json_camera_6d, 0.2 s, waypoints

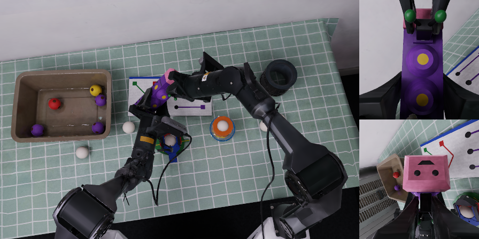R -16 -80 843, -66 6 75, 71 38 60, 15. L -68 -68 897, 18 -91 38, 71 39 59, 49. Camera 1002, 0 -23 -97
{"right": {"position": [-0.016, -0.080, 0.843], "rotation": [0.248, -0.922, 0.298, 0.706, 0.383, 0.596], "gripper": 0.015}, "left": {"position": [-0.068, -0.068, 0.897], "rotation": [0.682, -0.164, -0.712, 0.709, 0.388, 0.589], "gripper": 0.049}}

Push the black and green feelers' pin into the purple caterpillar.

{"right": {"position": [-0.016, -0.080, 0.843], "rotation": [0.248, -0.922, 0.297, 0.706, 0.382, 0.596], "gripper": 0.032}, "left": {"position": [-0.068, -0.068, 0.897], "rotation": [0.682, -0.162, -0.714, 0.707, 0.397, 0.585], "gripper": 0.038}}
